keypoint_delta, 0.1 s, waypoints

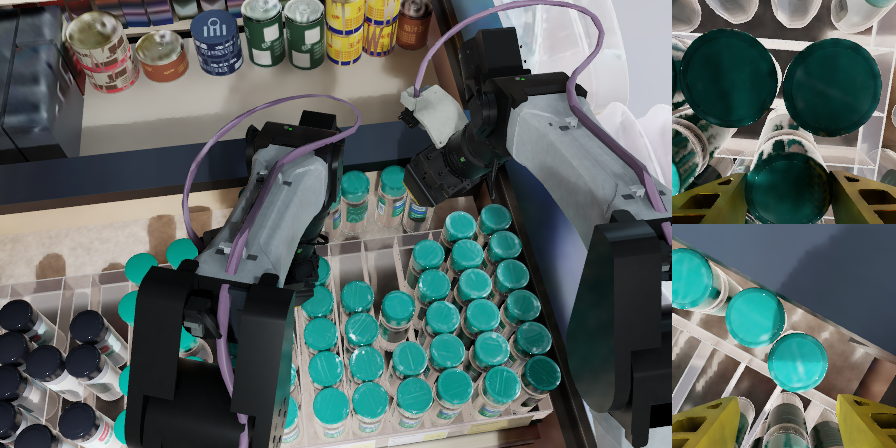R 131 641 449, -25 92 31, 79 1 62, 51. L -75 681 320, -24 97 -5, -22 0 98, 42. Camera 801, 0 86 51, 100 0 0

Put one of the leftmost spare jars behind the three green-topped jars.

R500499501504501500496501496 L497511498505502482500500509
